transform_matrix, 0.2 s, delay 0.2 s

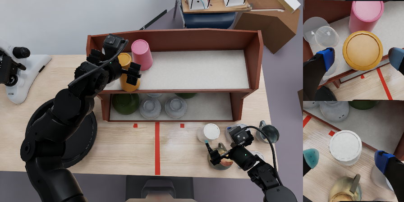R 213 -214 150, 62 34 -70, 48 -88 0, 91. L 428 115 330, 54 -21 -82, -37 -93 0, 83. Camera 150 -3 850, 28 5 -96, 0 -100 -6
right matrix: 0.619 0.478 0.623 0.213 0.335 -0.878 0.342 -0.214 0.710 -0.004 -0.704 0.150; gripper: 0.091
left matrix: 0.759 -0.367 0.538 0.428 -0.300 -0.930 -0.211 0.115 0.578 -0.001 -0.816 0.330; gripper: 0.083

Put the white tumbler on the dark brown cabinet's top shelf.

right matrix: 0.620 0.479 0.622 0.225 0.336 -0.878 0.342 -0.204 0.710 -0.003 -0.705 0.124; gripper: 0.092
left matrix: 0.762 -0.368 0.533 0.422 -0.304 -0.930 -0.208 0.118 0.572 -0.004 -0.820 0.345
